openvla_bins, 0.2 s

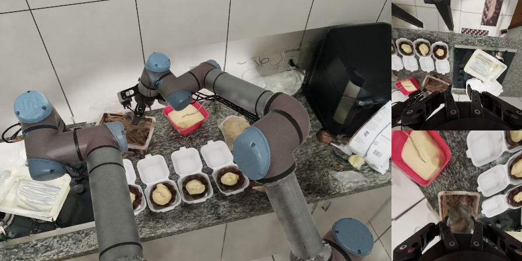R -229 -52 1387, -37 54 76, -14 77 -62, 60. L -393 48 1082, -10 32 94, -95 24 -19, 43. Camera 1214, 0 -63 -78

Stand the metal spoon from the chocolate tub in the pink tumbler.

128 129 129 128 128 128 58 129 128 128 128 127 128 125
